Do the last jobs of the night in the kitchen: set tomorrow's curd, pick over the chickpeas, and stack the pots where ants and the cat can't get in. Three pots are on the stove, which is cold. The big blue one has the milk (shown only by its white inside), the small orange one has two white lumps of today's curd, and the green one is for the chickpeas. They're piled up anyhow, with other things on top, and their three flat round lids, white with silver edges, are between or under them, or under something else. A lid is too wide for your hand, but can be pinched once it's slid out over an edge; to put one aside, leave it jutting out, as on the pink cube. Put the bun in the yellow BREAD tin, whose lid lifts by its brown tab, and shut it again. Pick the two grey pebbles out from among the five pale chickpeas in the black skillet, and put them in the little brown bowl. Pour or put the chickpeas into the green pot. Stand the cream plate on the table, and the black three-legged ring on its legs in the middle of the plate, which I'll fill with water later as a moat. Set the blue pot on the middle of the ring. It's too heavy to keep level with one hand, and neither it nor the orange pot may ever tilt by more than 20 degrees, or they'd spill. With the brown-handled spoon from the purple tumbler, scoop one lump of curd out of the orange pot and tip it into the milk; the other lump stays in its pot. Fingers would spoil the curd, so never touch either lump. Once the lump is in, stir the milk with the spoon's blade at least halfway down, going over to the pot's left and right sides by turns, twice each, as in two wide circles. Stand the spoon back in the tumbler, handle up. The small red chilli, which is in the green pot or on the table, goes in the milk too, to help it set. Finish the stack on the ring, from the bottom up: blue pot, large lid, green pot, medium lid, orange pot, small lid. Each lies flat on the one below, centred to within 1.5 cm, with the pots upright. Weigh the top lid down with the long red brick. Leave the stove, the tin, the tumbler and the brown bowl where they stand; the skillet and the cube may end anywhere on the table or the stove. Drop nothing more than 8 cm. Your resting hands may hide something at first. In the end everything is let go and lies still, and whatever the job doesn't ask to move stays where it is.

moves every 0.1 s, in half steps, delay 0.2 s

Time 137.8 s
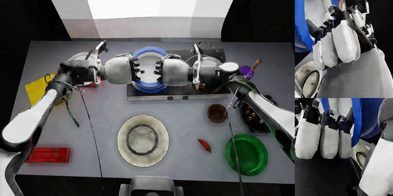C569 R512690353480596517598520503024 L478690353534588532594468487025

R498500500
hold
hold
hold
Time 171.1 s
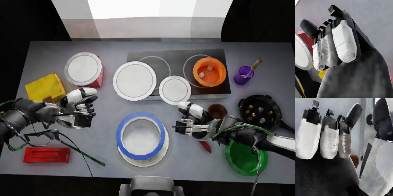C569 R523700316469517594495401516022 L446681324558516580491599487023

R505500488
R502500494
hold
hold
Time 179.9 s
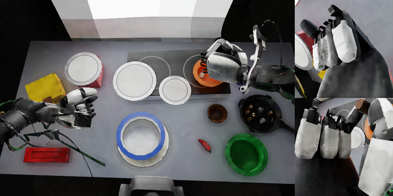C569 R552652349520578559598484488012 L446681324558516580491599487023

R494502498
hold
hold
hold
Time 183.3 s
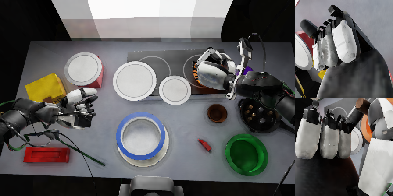C569 R550665349522578558597483485012 L446681324558516580491599487023

R470496497
R472496497500496504491
R474498497
R470498497500498506492
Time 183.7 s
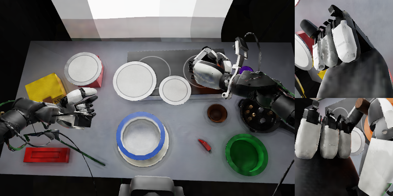C569 R547665350523578558597483485011 L446681324558516580491599487023

R468496498498496506492
R474498497
R482496497
R488496497
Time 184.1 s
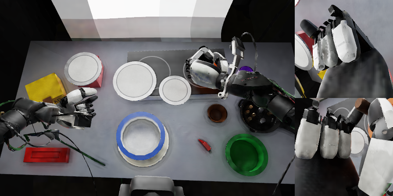C569 R544665350522578558598484485011 L446681324558516580491599487023

R488498497
R488498497
R488496497
R490496496
R496498498
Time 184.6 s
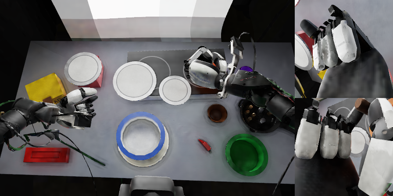C569 R543665350521578558598485485011 L446681324558516580491599487023

hold
hold
R504498502
R504498502
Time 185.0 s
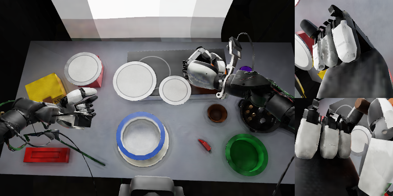C569 R542665350519579558598486487011 L446681324558516580491599487023

R504498502
R504498502
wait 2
R506500500502502504492
R512500497502500508492
R522504495501502516492
R532502496501502520492
R544506496499504526492
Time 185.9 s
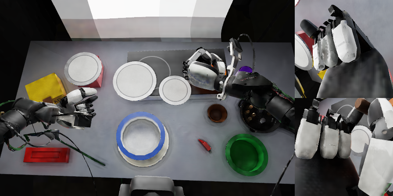C569 R541665349514578561599491489011 L446681324558516580491599487023

R548504496501504528492
R548504496500504532492
R546502496502504532492
R534480498503504522492
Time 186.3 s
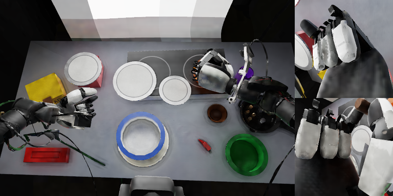C569 R548665348500579561599510488011 L446681324558516580491599487023

R522460499501502512492
R510440500502500506492
R508430502
R489442488504490498492
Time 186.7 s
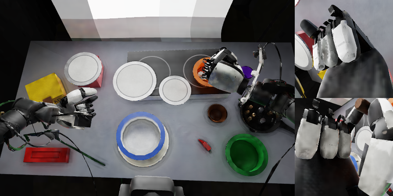C569 R553660347492579561597521486011 L446681324558516580491599487023

R471452473506478498492
R456460464504472498492
R450458462504470498492
R458464468506476498492
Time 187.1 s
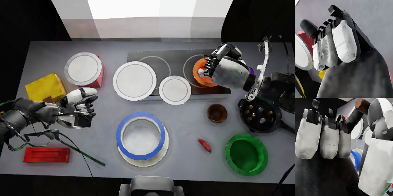C569 R550652344487578561598520495011 L446681324558516580491599487023

R460464468504476498492
R456464466502474498492
R458464470506476498492
R454470468504474498492
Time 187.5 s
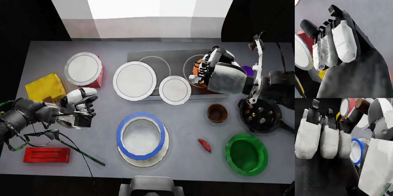C569 R539645336476578558597518516011 L446681324558516580491599487023

R450472462504470498492
R456476468504474500492
R450484464502472500492
R444490461502468498492
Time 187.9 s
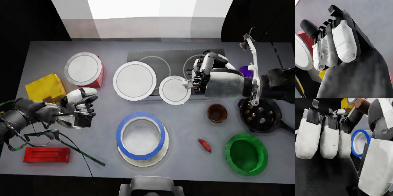C569 R530639329466577554593518533011 L446681324558516580491599487023

R454492468502474498492
R452500466502474500492
R446506463502472500492
R454508468500476498492
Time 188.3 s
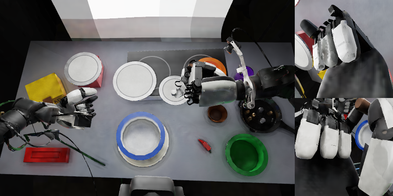C569 R522638323459578548586517548011 L446681324558516580491599487023

R452516468500474498492
R448524464502470498492
R456524468500474498492
R452528466500474498492
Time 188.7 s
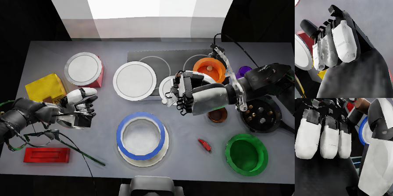C569 R512641316451577540575515564011 L446681324558516580491599487023

R450534464500472498492
R456532470500476498492
R456532470500476498492
R459530472500478498492
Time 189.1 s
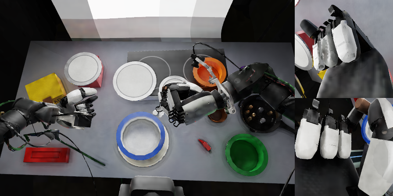C569 R503647309446578531563514576011 L446681324558516580491599487023

R463526474500480500492
R469520479500484500492
R475518483500488498492
R479514489500490500492
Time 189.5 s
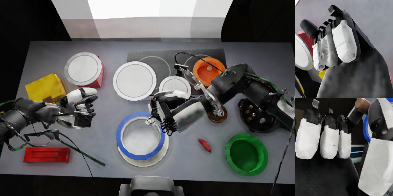C569 R497651304443578525554513583011 L446681324558516580491599487023

R484512491500490500492
R488510493500492500492
R488508493500494500492
R490508492500494500492
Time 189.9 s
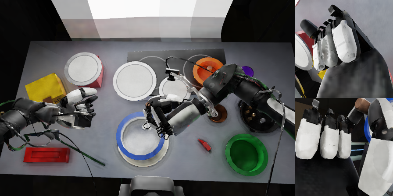C569 R493654302442579520547512587011 L446681324558516580491599487023

R490510492500494500492
R492508494
R494504498
hold
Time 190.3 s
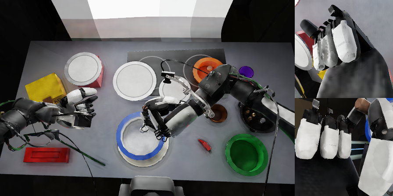C569 R491656300441579518544513589011 L446681324558516580491599487023

hold
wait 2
R492508490510498498492
R485516477522498495492
R478524463532498490492
